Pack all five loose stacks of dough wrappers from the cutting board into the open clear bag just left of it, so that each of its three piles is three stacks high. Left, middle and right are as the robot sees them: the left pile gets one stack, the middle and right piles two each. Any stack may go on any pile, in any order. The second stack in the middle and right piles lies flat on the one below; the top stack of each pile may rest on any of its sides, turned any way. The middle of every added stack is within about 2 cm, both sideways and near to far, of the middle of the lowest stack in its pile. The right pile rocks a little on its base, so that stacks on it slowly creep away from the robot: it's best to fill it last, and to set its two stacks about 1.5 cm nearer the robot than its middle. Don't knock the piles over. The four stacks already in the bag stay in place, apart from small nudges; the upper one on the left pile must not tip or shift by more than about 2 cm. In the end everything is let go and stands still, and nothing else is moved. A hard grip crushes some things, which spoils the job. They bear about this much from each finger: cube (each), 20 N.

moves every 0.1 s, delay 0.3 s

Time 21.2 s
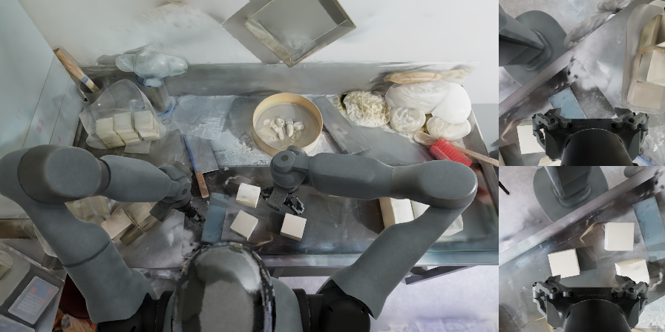C563 R534766349501600501413500548102e611660319 L458773344501600500419501558100e424620316

R544499509e521499468 L564517509501497500500e527534537
R538500510 L560520510501498499500e513543539
R527502506 L544517504
R519501505 L531511505
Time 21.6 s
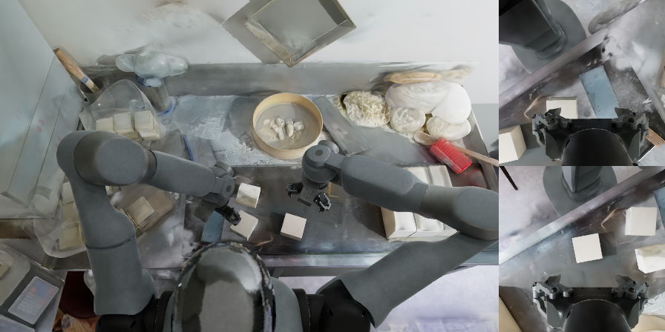C563 R554764351501600501412501548102e623661305 L485778346500600500415500553100e437628327

R509500503e501495495 L514505504e498517512
R504499503e498493499 L506502502e491513509
R501498502
R500498501
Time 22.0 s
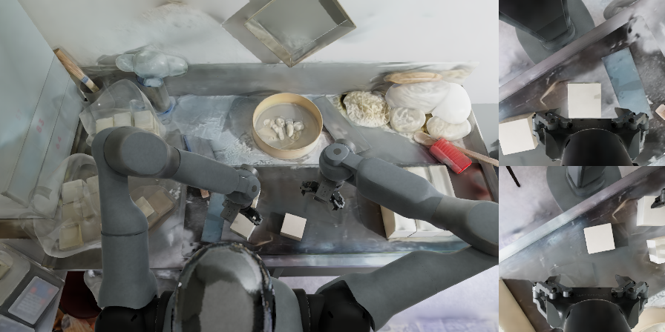C563 R561766352501600502413500549102e626662299 L498783346501600500415501552100e442638335

hold
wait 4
L499510498
L498520496
L496529494e488536519
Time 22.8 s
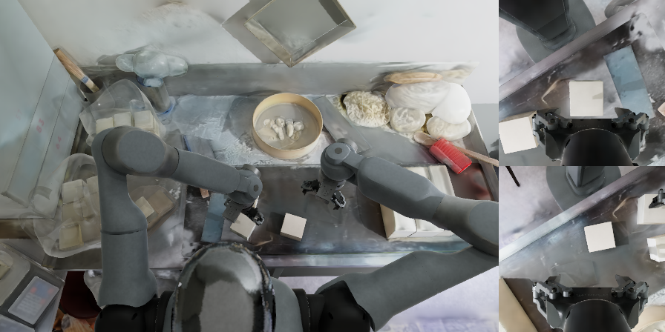C563 R562765353501600502413500549102e626661299 L498784347501600499414501552100e440641338

L497533496e482546522
L500529496
L502522498
L500512501500499500494e486527508
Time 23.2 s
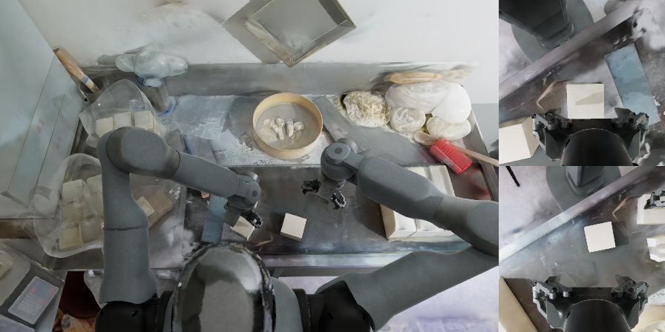C563 R562765353501600502413500549102e626661298 L497794346501600500415501552100e438650342

L500507499500499501494e479529507
L502502499500499500488
L503500499500501499488
L499500500500500500488
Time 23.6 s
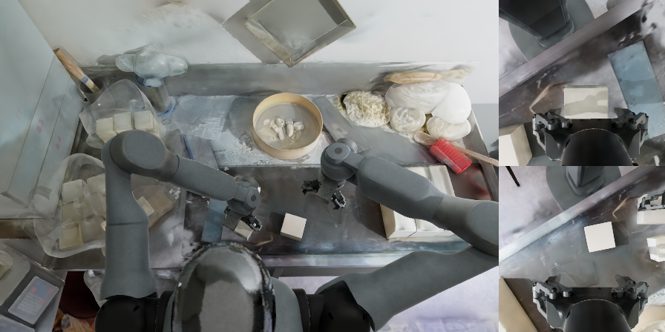C563 R562765353501600502413500549102e626661298 L497800346500600500414500551096e434660346

L499500499499500500488
L500500499499500500488
L500500499500500500488
L500500499500500500488
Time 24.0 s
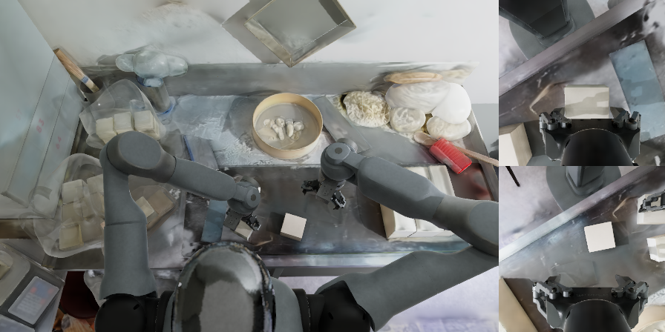C563 R562765353501600502413500549102e626661298 L497800345501600500414501551082e432664347

L500500499500500500488
L500500499500500500494
L499500500500500500494
L500500500500500500494
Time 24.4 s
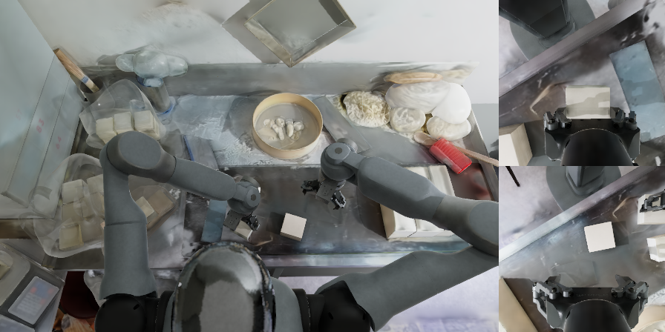C563 R562765353501600502413500549102e626661298 L497800345501600500414501551075e432664347

L499490500500500500504
L499481500
L490463504500502500500e469489490
L481452506500503500500e456484484
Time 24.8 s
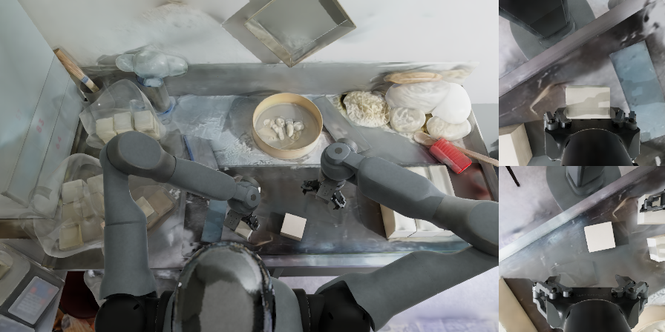C563 R562765353501600502413500549102e626661298 L497799345501600499414501551075e429662346

L464458512501503499500
L452468513501505499500
L440481513500505500500
L440488514500506500500
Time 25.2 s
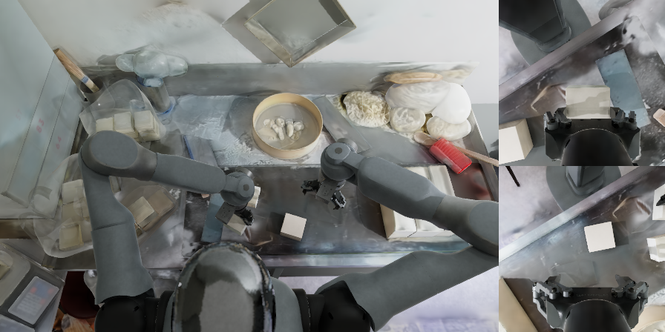C563 R562765353501600502413500549102e626661298 L489783348501600500416501555075e415658341

L439492514500506500500
L439492515500506499500
L439492515500505499500e507440466
L432489518500505502500e513444469
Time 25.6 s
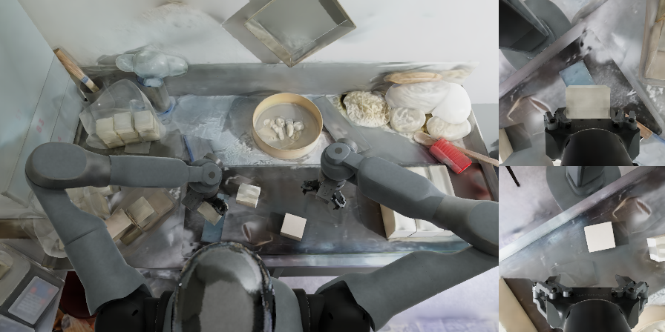C563 R562765353501600502413500549102e626661298 L467778354500600500421500561075e398652331

L430491519500505502500
L433492518500505501500
L434494509501503500500e483492472
L434495503501503500500e484492471
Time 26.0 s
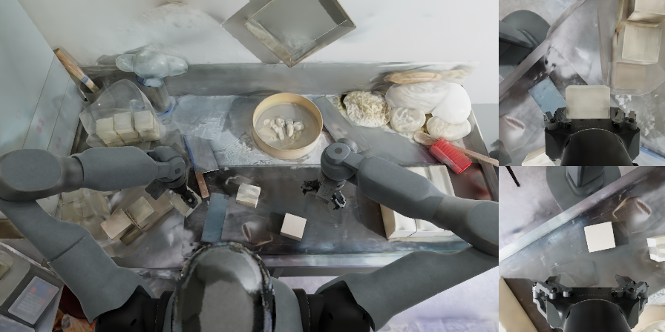C563 R562765353501600502413500549102e626661298 L440775362501600499429502570075e392638316

L443500489500503500500
L451503481501502500500
L470503479e502487484
L483503483e515482496
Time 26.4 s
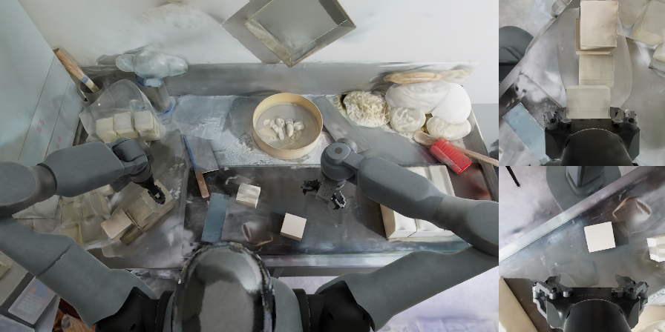C563 R562765353501600502413500549102e626661298 L417774364501600499433501574075e386634307

L492500492
L496500497
L500499501
L500498502
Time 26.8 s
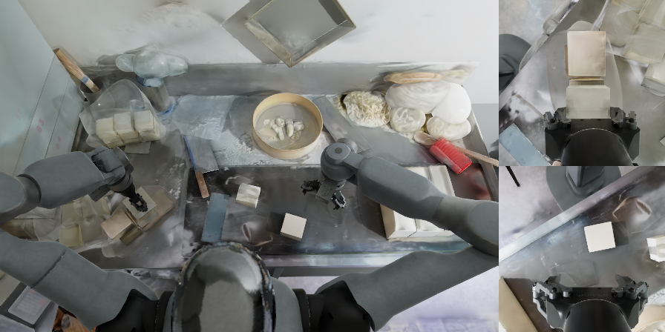C563 R562765353501600502413500549102e626661298 L405775357501600500434501575075e385631301

L500498502
L500499502
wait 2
L499504500
L498508499
L496511497e514495514
L495512495e517494515
L492509495
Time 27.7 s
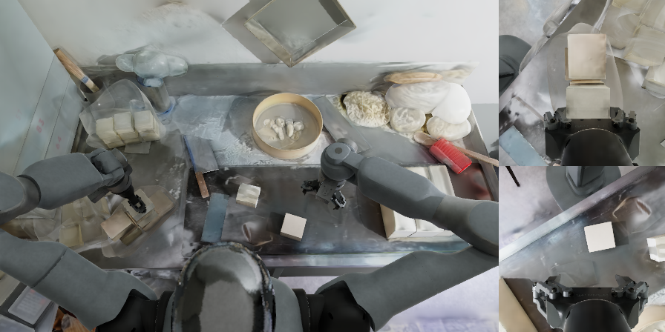C563 R562765353501600502413500549102e626661298 L404776357501600500434501575075e386630302

L496507495
L499503498499499500526
L499502498499499500526e510496507
L499502499500500500521e510496506
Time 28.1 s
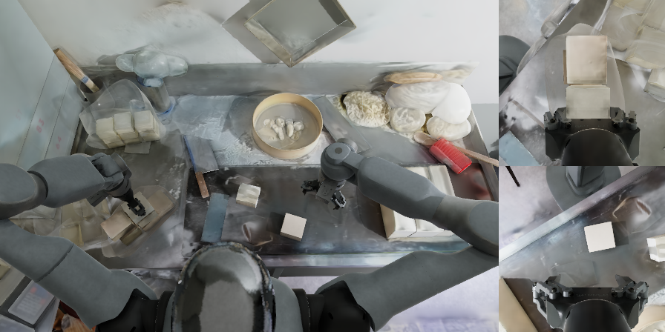C563 R562765353501600502413500549102e626661298 L403780356501600500434501575075e390629305

L498501499500500501507
L499502498
L499502497
L500501498
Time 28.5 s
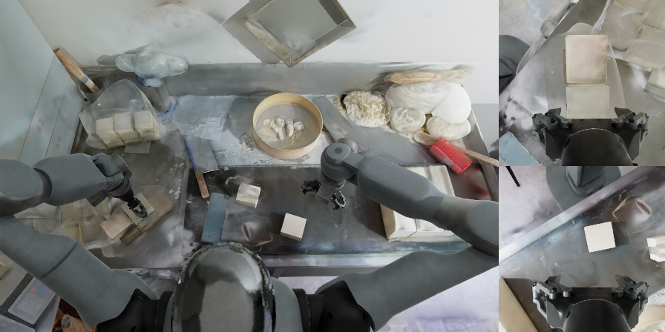C563 R562765353501600502413500549102e626661298 L403780356501600500434501575100e392628306

hold
hold
hold
hold
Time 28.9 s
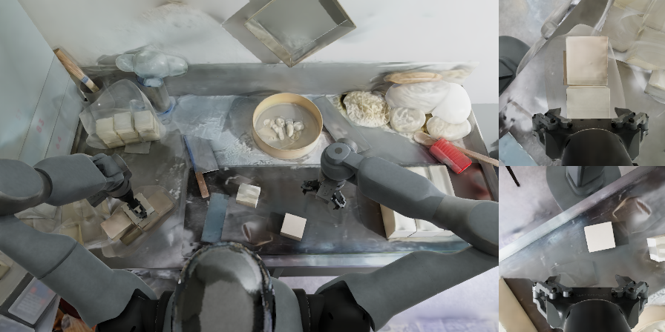C563 R562765353501600502413500549102e626661299 L402780355501600499434501575100e392628306

hold
R494505497500499500500 L501490501
R489510494500497500500 L501480501
R477524485500492499500 L516470505500498500500
R468534478500489499500 L531465507500496500500
R467538474498488500500 L551478513500495500500e541480512
R471538477498488500500 L560495516500493500500e550488529
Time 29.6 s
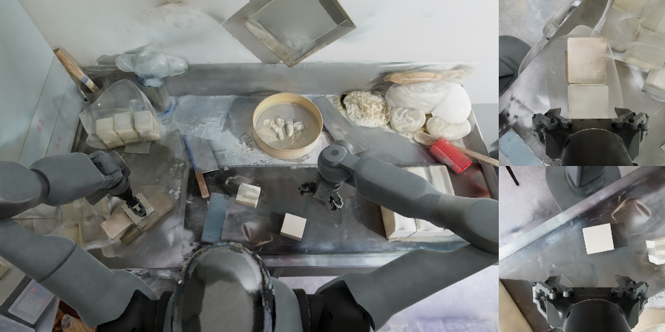C563 R557769352501600503411500546102e624661303 L404774356501600499432501573100e396624305

R481529484499492500500e482504526 L563506514499492501500
R488521487499495499500 L561507514499491501500
R495510495 L562506517500490500500
R498504496 L562506518500489500500
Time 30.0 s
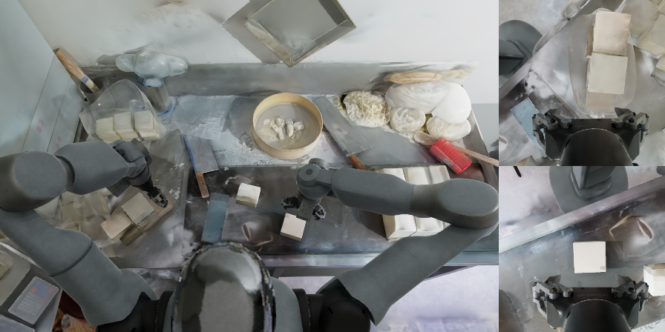C563 R547781345501600503406500534102e618662312 L424768360501600500425501566100e409619308

L562506518500489501500
L563506519501490501500e524516525
L563506520501490500500e515521525
L566507518500489499500
